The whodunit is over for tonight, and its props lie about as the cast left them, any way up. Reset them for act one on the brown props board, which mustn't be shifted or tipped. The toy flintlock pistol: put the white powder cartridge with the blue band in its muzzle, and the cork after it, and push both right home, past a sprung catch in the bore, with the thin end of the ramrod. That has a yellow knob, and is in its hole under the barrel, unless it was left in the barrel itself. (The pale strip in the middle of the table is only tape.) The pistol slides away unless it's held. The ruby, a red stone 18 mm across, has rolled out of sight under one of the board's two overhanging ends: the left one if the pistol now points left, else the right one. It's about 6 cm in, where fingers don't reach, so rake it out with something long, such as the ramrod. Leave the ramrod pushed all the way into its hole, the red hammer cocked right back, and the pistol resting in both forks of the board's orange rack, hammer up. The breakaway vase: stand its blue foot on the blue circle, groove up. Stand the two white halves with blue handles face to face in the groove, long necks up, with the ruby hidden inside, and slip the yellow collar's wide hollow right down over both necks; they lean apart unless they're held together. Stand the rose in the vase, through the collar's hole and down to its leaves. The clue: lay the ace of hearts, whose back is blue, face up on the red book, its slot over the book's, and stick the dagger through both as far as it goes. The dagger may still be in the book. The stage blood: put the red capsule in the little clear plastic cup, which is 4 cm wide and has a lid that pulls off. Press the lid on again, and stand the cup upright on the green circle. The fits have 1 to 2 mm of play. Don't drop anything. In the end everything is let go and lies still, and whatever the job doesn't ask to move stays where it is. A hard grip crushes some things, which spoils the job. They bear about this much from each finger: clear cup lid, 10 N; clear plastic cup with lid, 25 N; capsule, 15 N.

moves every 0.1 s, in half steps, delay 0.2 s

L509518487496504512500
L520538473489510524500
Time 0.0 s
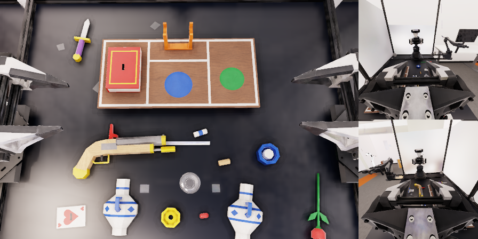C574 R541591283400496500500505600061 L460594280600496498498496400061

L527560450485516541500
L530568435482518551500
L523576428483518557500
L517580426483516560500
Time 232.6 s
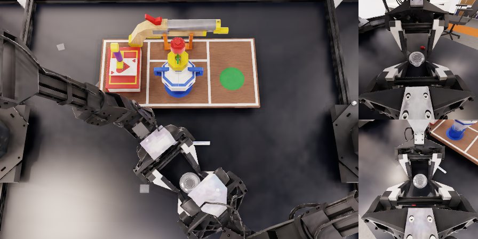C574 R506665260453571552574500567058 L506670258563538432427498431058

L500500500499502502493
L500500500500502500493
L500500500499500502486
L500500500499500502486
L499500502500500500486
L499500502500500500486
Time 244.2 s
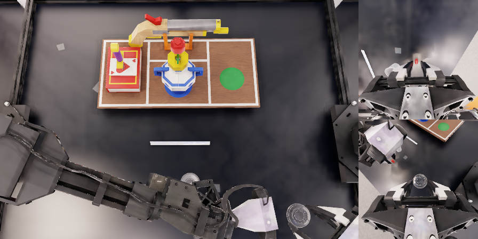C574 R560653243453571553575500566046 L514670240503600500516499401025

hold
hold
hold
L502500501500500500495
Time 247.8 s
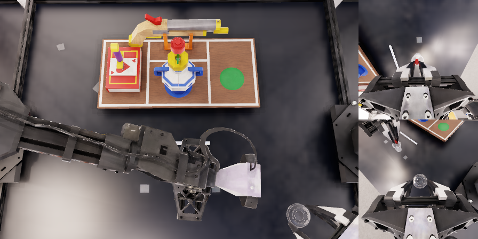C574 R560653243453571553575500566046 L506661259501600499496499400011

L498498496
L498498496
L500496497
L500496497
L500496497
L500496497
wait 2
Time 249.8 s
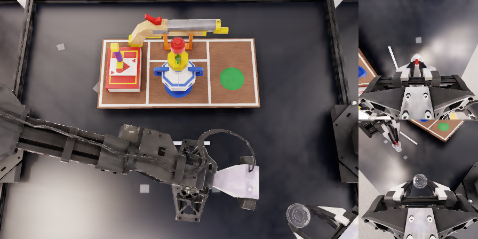C574 R560653243453571553575500566046 L506662258503600499495499400011

L497518500
L497518500
L494518501
L497514500
L497510500
L497506500
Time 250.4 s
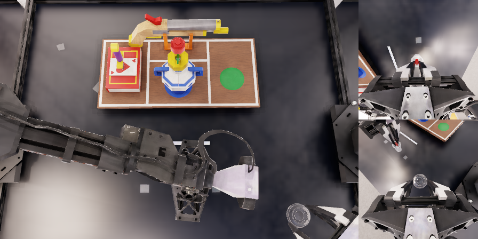C574 R560653243453571553575500566046 L506663258503600499495499400011

hold
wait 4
L500500500500500500505
L500500500500500500505
hold
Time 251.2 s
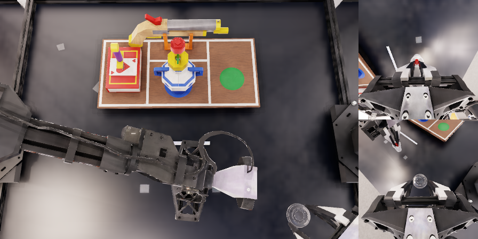C574 R560653243453571553575500566046 L505664258502600499495500400011

hold
hold
hold
hold
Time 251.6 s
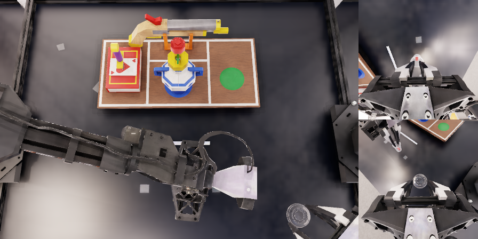C574 R560653243453571553575501566046 L505664258502600499495500400015

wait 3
L500490500
L503478500
L500452500498504499500
L504422501494506495500
L508424503480520480500
L508440506469534467500
R474504498500500497500 L504464515465538459500
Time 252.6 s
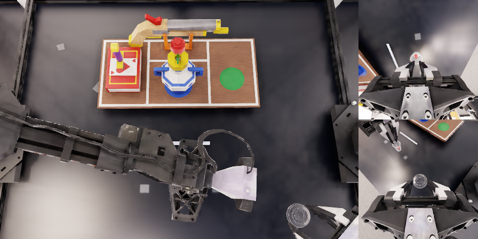C574 R560653243453571553575501566046 L503660258500600497490497401015

R449504495 L500476520466536458500
R410506498497502498500 L500478517469532457500
R386506500 L499480514471530459500
R376506510 L498480513475526459500
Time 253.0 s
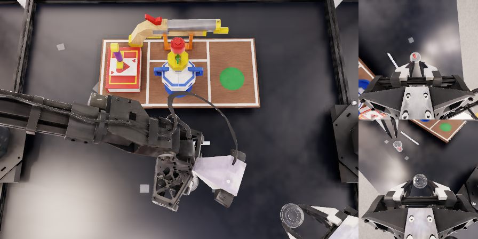C574 R556654243453571553575499567046 L503655259518595476462484409015

R374504516494500501500 L498480513477522461500
R375500525 L498480513481518461500
R375498535498500503500 L498482513483516463500
R380498545 L498482513485512467500
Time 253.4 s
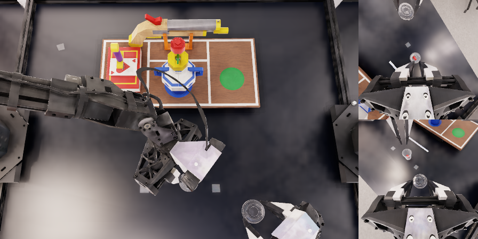C574 R535655246455572552575499566046 L502655261532585458441484421015

R382498549500498503500 L498482513487510468500
R397498548 L499484512489508472500
R410496548502498504500 L499486512491506476500
R437500531 L500488510493502482500
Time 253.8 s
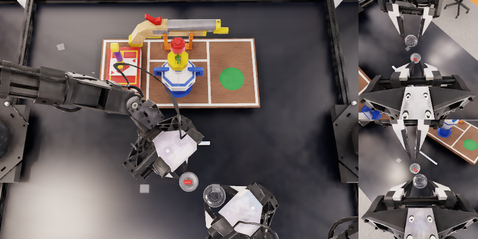C574 R516656255455572553575499566046 L500654262543574448429492430015

R458506516 L501486508495500486500
R476508502 L502486507496498492500
R482506497 L501490506
R486498495 L502488504
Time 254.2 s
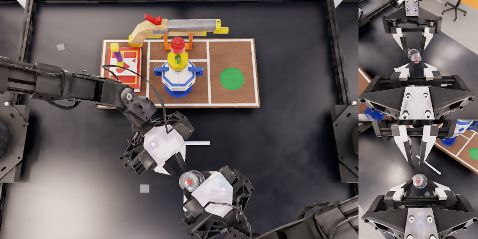C574 R507658261454571554575498566046 L500653263548569445426498433015

R489494494 L502488507
R489490494 L504490505
R489490494 L502494504
R489490494 L500496503
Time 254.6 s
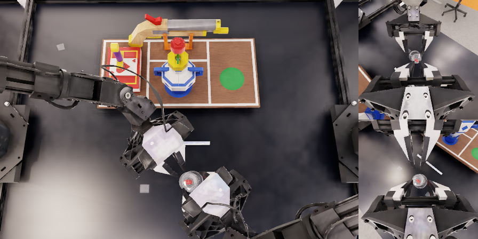C574 R507660261454571553574497567046 L500653263549568445427498432015

R492494497
R494494498
R497496500
hold
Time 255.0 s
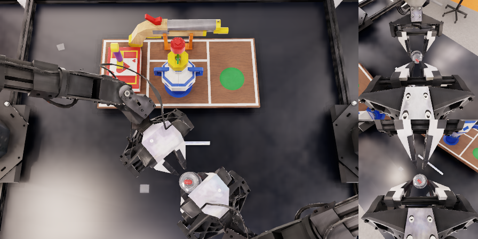C574 R506659260453571553574499567046 L500652264550567445427498432015

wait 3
R497500500
R495504504
R495504504
R496506502
R500506500
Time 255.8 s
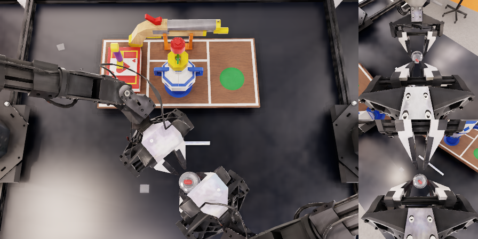C574 R505659260453571552574500567046 L500652264550567445427498432015

R500506500
R502506501
R502506501
R502506501
R502504501
hold
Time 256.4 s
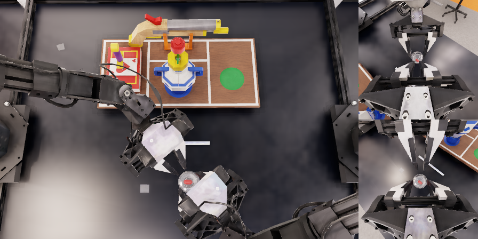C574 R505659261453571553574500567046 L500652264550567445427498432015

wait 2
R500504500
R500508503
R501512506
R502516504
R502514504
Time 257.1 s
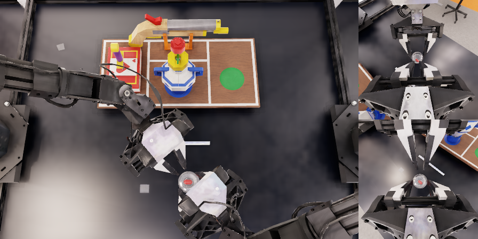C574 R505660261453571552574500567046 L500652264550567445427498432015

R503514502
R505516504
R505518504
R506518505
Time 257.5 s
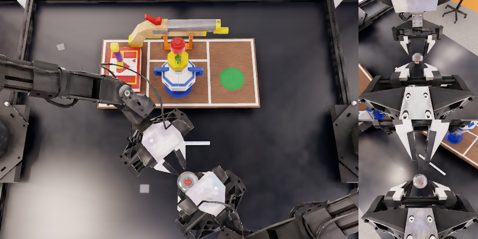C574 R504662261452571552574501567046 L500652264550567445427498432015

R505514506
R505508504
R506506505
R506504505
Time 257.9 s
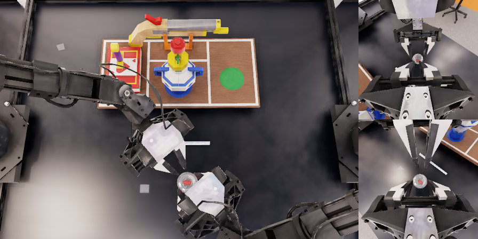C574 R504664261452571552574501567046 L500652264550567445427498432015

R506504505
R506506505
R506504505
R505504504
R500500500
R500500500
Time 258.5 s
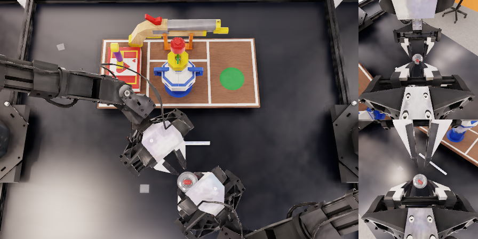C574 R504664261452570552574500567046 L500652264550567445427498432015

R502498501
R500496500
R500496500
R498494499
R497492498
R495490496
R495488496
R495488496
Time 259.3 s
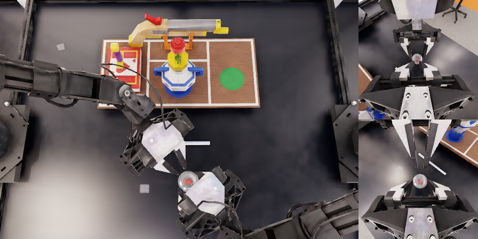C574 R505664261453571553574499567046 L500652264550567445427498432015

R494488495
R494490495
R494490495 L506510492500500500495
R494494498 L511520488500500500495
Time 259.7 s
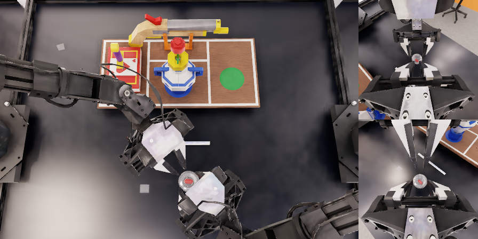C574 R505664261453571553574499567046 L500652264550567445427498432015

R495496496 L515526483499500502495
R495496496 L514526481
R495496496 L513516485
R495496496 L514512488
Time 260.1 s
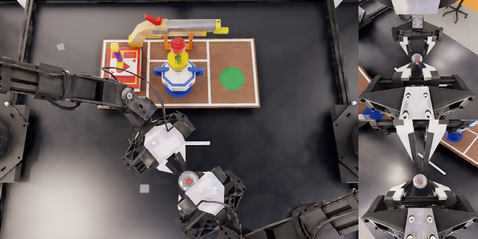C574 R505664261454571553575499567046 L501655263550567445427497431008

R495496496 L514512488
R495496496 L512516487
R497496498 L513516485
L515516486
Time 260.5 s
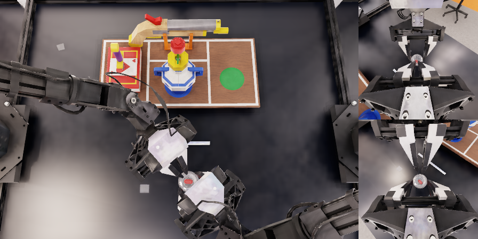C574 R505664261454571553575499567046 L502657262549567445427497431006

L513510489
L510504493
L509502494
L508502493
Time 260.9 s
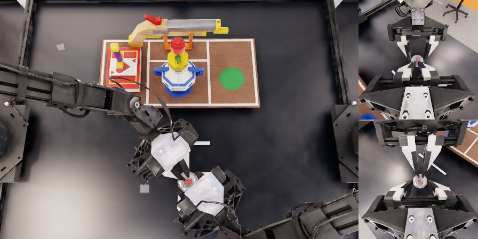C574 R504664261453571553574499567046 L503659261549567445427497431006

L508502493
L504502495
hold
hold
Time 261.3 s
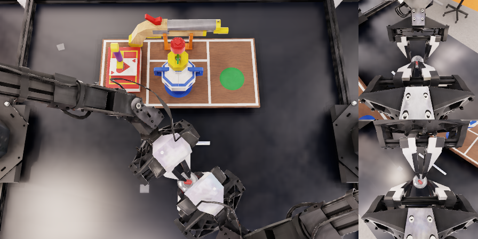C574 R504664261453571553574499567046 L504659260549567445427497431006

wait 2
R500506500 L497504498
R500510500 L495508496
R500510500 L492508497
R500510500 L494508498
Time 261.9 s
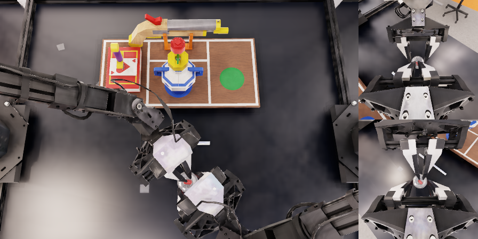C574 R504663261453571553574500567046 L504659260550567445427498432006

R503510500 L493506500
R503510500 L491508498
R502510501 L492508501
R503512502 L492508501
R503510500 L492506501
R503508500 L493504500
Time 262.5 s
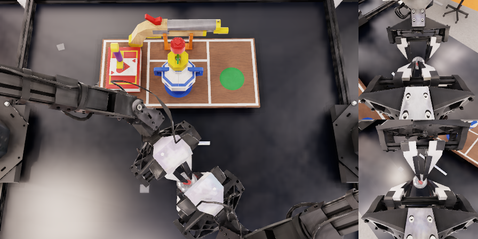C574 R504663261452571552574500567046 L504659259550567445427498432006

R502506501
R502504501
R502504501
hold
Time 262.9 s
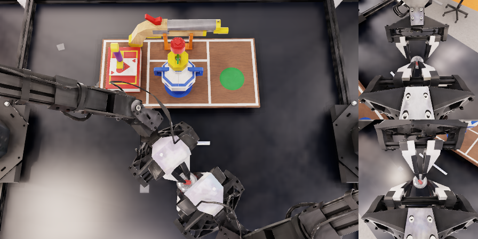C574 R504664261452571552574500567046 L504660259549567445427497432006

R502504501
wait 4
L500502500
L501506498
L500510500
L500508500
L500510500
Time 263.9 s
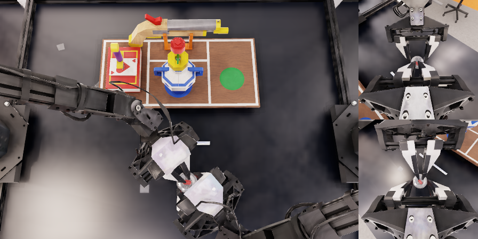C574 R504664261453571553574500567046 L504660259550567445427498432006

L498514499
L500514500
L500516500
L497516500
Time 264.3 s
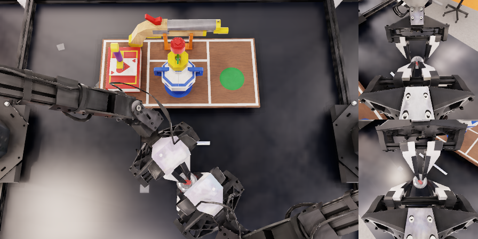C574 R504664261453571553574500567046 L504661259550567445427498432006

L496516499
L497516500
L497518500
L494520501
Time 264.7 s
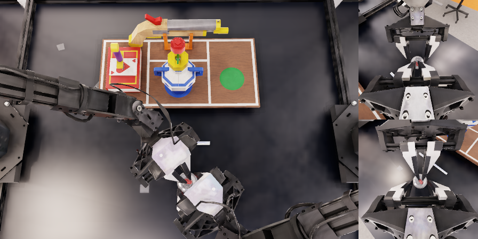C574 R504665261453571553574500567046 L504661259550566445427499432006

L494520501
L496518502
L494518501
L495518504
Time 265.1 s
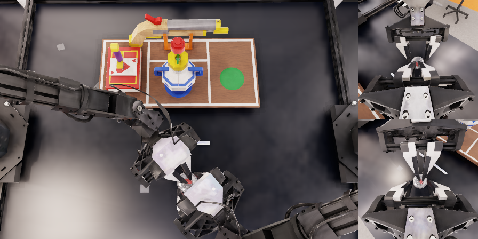C574 R504665261453571553574500567046 L504661259551566444427499432006

L495520504
L494520501
R500500500 L493520500
L493520500
R500502500 L494520501
R500504500 L494520501
L494520501
L493520502
L492520501
L494518501
L494518501
L492520501
L492520501
L494518501
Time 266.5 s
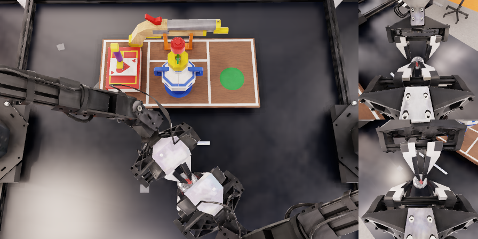C574 R504665261453571553575500567046 L505661259551566444427499431006

R502500501 L494508501
L492498501
R500498500 L469486515494494498500
L450472528489488492500
L441478533479478485500
R502498501 L445486531473472480500
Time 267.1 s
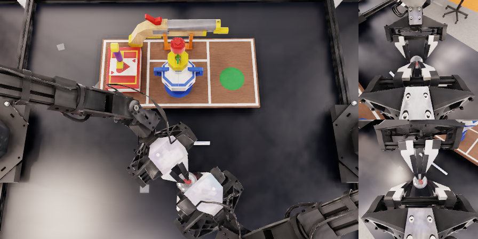C574 R504665261452570553574500567046 L501661260551565444428498431006

L455498527474468478500
R502498501 L463502527475466479500
L473504523483468483500
L477510521486472485500
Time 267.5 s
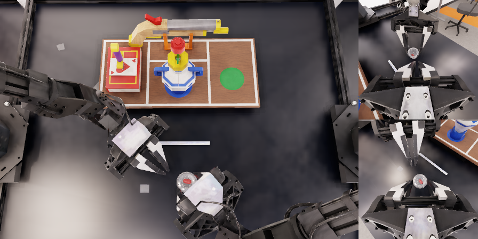C574 R504665261452570553574500567046 L492660264564553444435497424006

L482514514490478490500
L484514511492482494500
L488510506494490498500
L493508502
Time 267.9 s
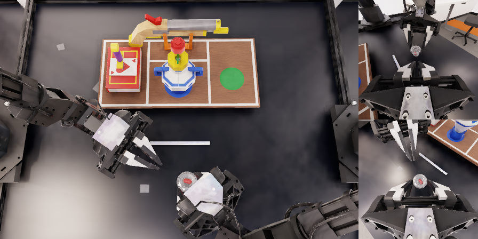C574 R504665261453571553574499567046 L489661267578541453449498414006

L494508498
L494508498
L496506499
L496506499
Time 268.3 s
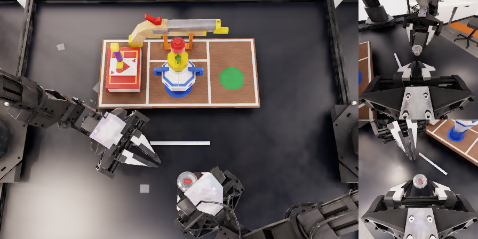C574 R504665261453571553574500567046 L488661268580540455452498412006

L497504498
L496504499
hold
hold
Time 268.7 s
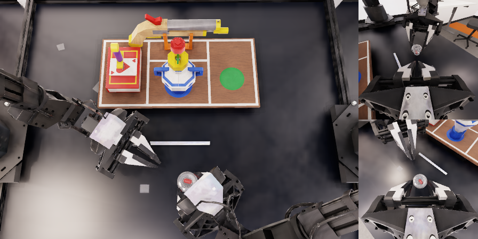C574 R504665261453571553574500567046 L488662268580540455452497413006

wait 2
R500486500
R500472500
R510446527500502503500
R518430553500504503500
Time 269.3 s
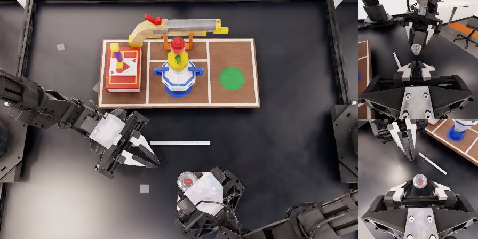C574 R504664261454571553574499567046 L488662268580540454452497413006

R530428587502508501500
R542438608503510500500
R551452620503512500500
R554464619501510498500
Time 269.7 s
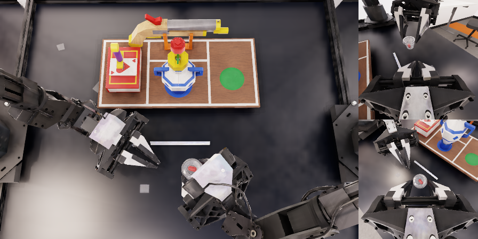C574 R507653270454571553576501565046 L488662268580540454452497413006

R554478619501510498500
R554484622503510500500
R556496623504508498500
R556504623504508498500
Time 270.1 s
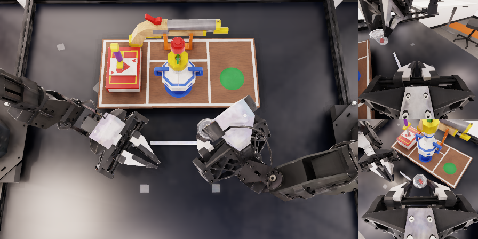C574 R516647290458571556581501559046 L488662268580540454452497413006

R557514622502508497500
R558522620502510497500
R554528599501508496500
R548530580501506496500
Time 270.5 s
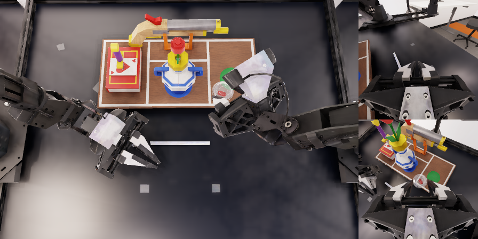C574 R525646311461570559584502554046 L488662268580540454452497413006

R533536547
R519538521
R512538504
R509536502502498494500
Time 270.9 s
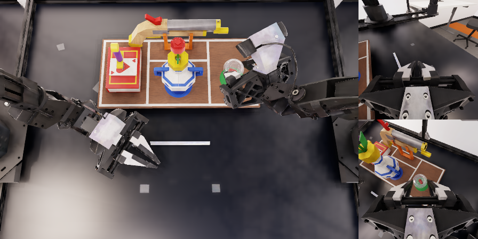C574 R531649325463570561587502550046 L488662268580540454452497413006

R508530499500498493500
R508524499500498493500
R510520500
R510518500
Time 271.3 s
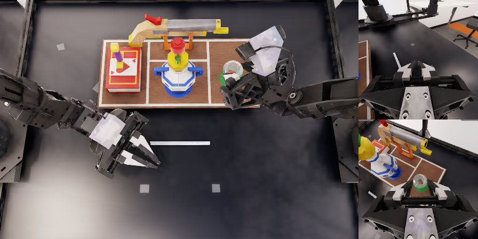C574 R531652325462570561586502551046 L488662268580540454452497413006

R510518500
R510518500
R507514500
R504508501
R503504500
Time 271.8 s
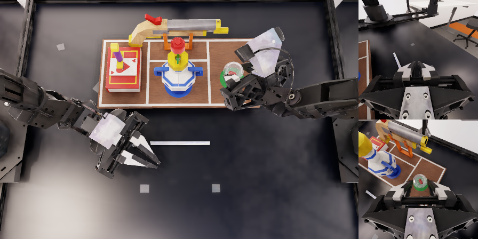C574 R532654325463570561586500551046 L488662268580540454452497413006

hold
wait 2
R502506501
R503510500
R504512501
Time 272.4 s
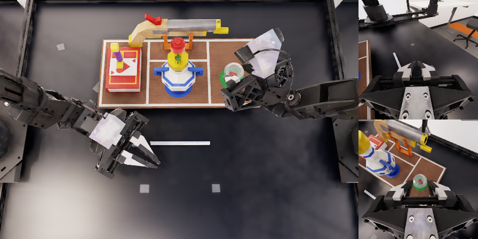C574 R532654325464571561586499551046 L488662268580540454452497413006

R503512500
R502512501
R500510500
R500508500
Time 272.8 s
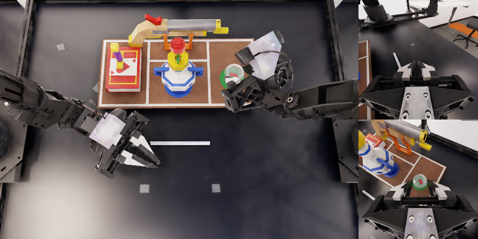C574 R533656325464571561586500551046 L488662268580540454452497413006

hold
hold
R500500500
hold
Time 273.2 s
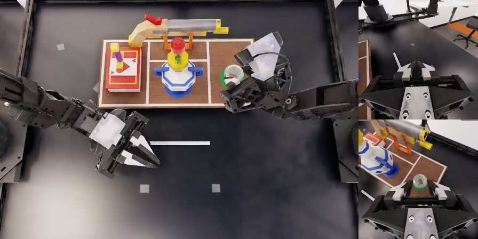C574 R533657325464570561586499551046 L488662268580540454452497413006

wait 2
R500500500500500500515 L500500500500500500540
R500500500500500500515 L501498498500500500540
R500500500500500500510 L500500500500500500540
L500500500500500500521
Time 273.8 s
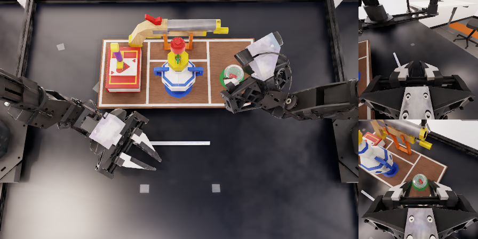C574 R533657325464571561586500551055 L488662268580540454452497413028

L503498500500500500508
L500500500
hold
hold
